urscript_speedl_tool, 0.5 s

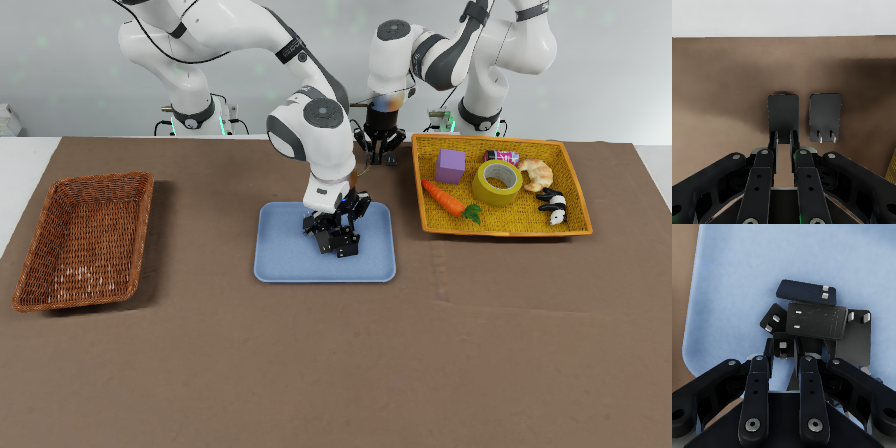R 44 841 595, 17 99 0, -92 16 -36, 23. L 127 840 822, -1 100 -9, 100 0 -1, 15. Camera 868, 2 81 58, 100 -2 0

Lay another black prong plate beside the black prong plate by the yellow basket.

speedl(in_tool([0.003, -0.002, 0.003, 0.00, 0.00, 0.00]), a=5) # right
rq_move(255) # right
speedl(in_tool([0.000, 0.000, 0.000, 0.00, 0.00, 0.00]), a=5) # left
rq_move(177) # left
